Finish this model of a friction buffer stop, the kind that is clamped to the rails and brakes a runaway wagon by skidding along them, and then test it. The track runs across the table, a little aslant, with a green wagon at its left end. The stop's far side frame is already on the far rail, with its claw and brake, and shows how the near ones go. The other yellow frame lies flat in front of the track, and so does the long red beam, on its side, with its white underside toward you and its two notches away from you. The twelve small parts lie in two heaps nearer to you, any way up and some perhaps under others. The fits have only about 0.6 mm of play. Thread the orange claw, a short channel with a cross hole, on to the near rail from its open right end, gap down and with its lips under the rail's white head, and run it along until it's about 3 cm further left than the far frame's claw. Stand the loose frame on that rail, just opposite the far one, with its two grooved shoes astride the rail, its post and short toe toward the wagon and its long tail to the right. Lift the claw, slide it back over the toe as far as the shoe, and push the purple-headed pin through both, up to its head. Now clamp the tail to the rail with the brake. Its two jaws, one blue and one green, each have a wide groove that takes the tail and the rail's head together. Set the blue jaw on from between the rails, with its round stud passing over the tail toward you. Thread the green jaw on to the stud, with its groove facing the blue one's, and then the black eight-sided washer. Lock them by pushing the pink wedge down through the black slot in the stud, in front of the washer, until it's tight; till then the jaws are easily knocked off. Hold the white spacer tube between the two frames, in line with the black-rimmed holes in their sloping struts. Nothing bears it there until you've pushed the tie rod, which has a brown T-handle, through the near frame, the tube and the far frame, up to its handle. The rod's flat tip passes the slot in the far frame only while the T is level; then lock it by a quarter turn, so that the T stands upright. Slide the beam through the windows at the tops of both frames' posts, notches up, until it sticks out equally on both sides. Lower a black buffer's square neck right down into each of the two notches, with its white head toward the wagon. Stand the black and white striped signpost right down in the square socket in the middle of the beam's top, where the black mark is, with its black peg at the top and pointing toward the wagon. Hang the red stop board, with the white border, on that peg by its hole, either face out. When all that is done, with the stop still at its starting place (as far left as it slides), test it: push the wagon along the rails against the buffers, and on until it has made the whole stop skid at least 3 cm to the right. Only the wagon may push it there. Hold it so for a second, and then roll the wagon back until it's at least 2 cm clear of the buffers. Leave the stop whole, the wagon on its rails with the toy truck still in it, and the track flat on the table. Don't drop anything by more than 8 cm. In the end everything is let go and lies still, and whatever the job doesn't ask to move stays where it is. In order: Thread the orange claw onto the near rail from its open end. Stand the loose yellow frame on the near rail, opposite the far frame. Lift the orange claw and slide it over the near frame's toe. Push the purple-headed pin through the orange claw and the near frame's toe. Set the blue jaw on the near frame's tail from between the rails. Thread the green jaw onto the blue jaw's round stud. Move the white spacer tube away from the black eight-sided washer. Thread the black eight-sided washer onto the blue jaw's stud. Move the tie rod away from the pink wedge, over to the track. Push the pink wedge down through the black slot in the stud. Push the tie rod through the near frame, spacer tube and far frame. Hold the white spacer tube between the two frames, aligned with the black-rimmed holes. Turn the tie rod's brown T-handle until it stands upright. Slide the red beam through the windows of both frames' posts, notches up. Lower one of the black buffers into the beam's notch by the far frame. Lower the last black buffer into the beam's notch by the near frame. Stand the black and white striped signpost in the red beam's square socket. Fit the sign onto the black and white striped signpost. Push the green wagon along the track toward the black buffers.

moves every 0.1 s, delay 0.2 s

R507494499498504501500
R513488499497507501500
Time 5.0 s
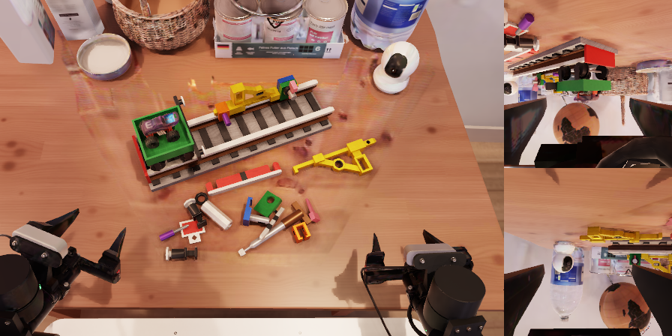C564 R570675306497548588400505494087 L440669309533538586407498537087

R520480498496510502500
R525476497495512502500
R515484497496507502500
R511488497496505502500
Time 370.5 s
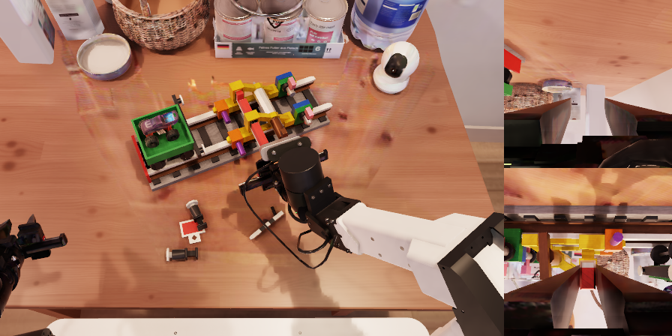C564 R511676349467550580408502461014 L411661306482558580403500478034

R496498507
R497498505
R498498503
R499498502
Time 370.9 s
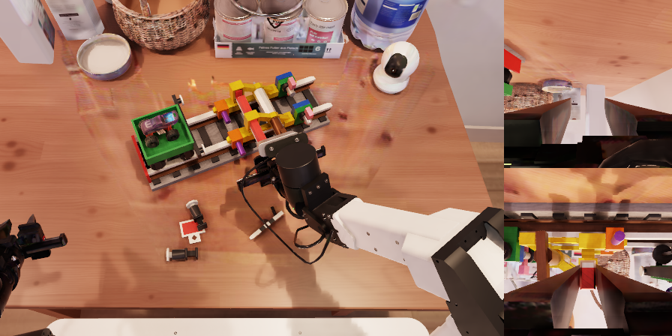C564 R511676350467550580408502461014 L411661306482558580403500478034

R499498501
R499498501
R499499501
R499499501
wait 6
R497499504
R496499509
R494499512
R494499511
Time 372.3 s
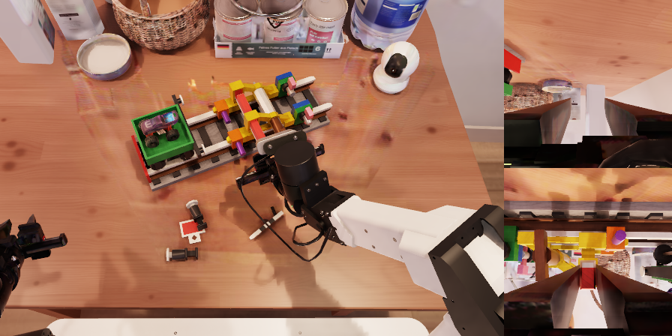C564 R510676352467550580408502461014 L411661306482558580403500478034

R497499506
R496499507
R496499507
R496499508
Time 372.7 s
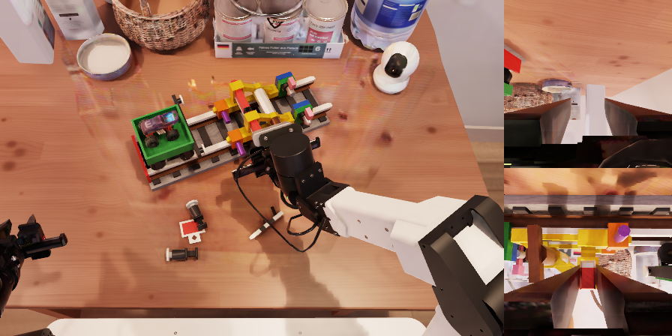C564 R509676355467550580408502461013 L411661306482558580403500478034

R497499505
R497499505
R497499506
R497499506
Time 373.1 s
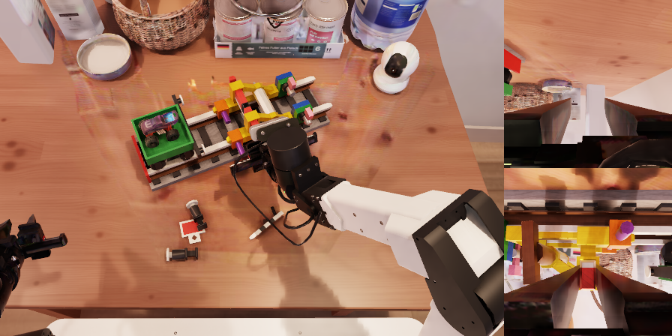C564 R507676358467550580408502461013 L411661306482558580403500478034

R498499504
R499499501
hold
hold
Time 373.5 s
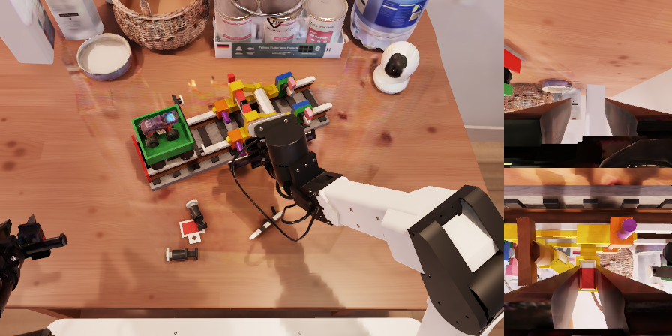C564 R507676359467550580408502461013 L411661306482558580403500478034

R499499500501499500514 L504498499499504501500
R499499500501499500512 L507496499497507502500
R500500500500500501508 L513499498495513504500
R502509496497500499500 L517504497493518506500
R505506489496500498500 L521508496492521506500
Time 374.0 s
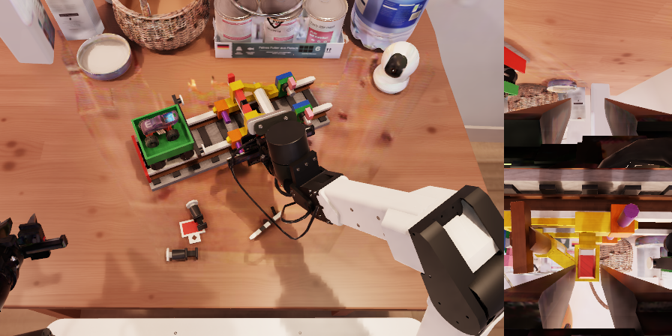C564 R506673361466546582408502461024 L412660306485558580401497483034

R507501484497501498500 L523509497492521506500
R507495482 L524510496493521506500
R507494483 L523510496494521507500
R508494483 L524511495494521507500
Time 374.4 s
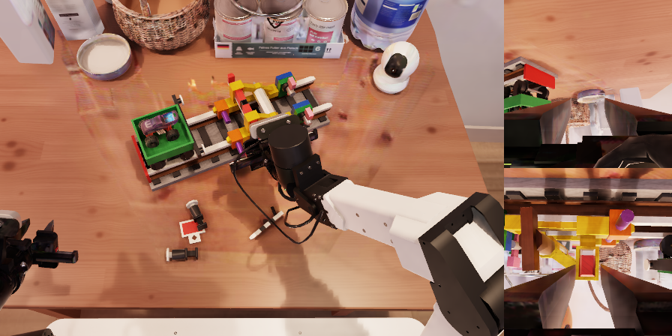C564 R507672357467548581408503460024 L420662305499564576401489509034

R508492482 L525512495494520506500
R516491479498503500500 L523512495495519506500
R524490477497506499500 L521512496496517506500
R522493481497506499500 L515510496496513504500
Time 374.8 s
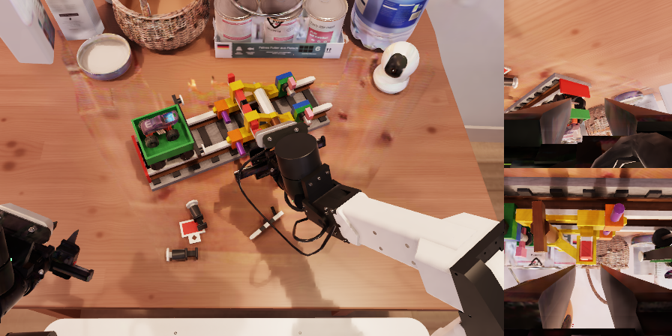C564 R510668350467548581408502461024 L429665303514570570408482535034

R525497481497507499500 L513509497497511504500
R530500479497508499500 L515509497497512504500
R534499479497509499500 L516510497497513504500
R523501487498506499500 L509508498498508502500
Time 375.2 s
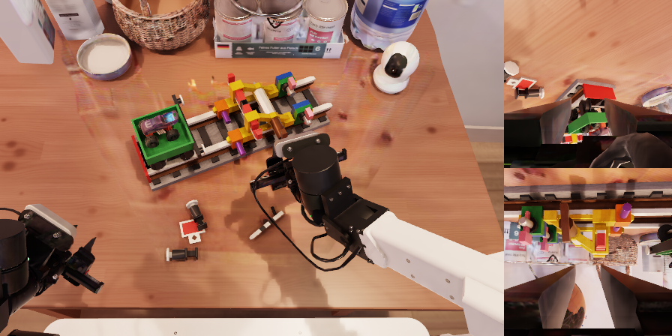C564 R519664343473550582406502467024 L435668302522573565417478552034

R524503487498506499500 L510508498498508502500
R530502483498507499500 L515509497498511503500
R535500480498509499500 L517510497497514504500
R523502487498506499500 L509507498498508502500
